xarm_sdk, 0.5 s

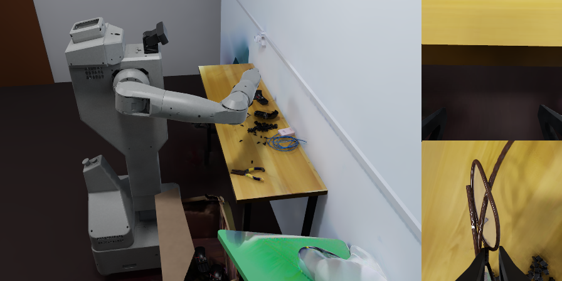R 556 142 79, -20 10 -97, 90 40 -15, 14. L 366 252 -55, 78 1 -62, 2 -100 0, 89. Camera 133 -1592 1090, 12 82 -56, 99 -14 0
right.set_servo_cartesian([556.4, 141.9, 78.7, -171.2, -9.7, 112.3])
right.set_gripper_position(129)
left.set_servo_cartesian([366.4, 251.9, -54.8, 179.7, -51.5, 1.1])
left.set_gripper_position(840)

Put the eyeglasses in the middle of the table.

right.set_servo_cartesian([549.8, 227.5, 49.5, -171.4, -10.0, 113.8])
right.set_gripper_position(0)
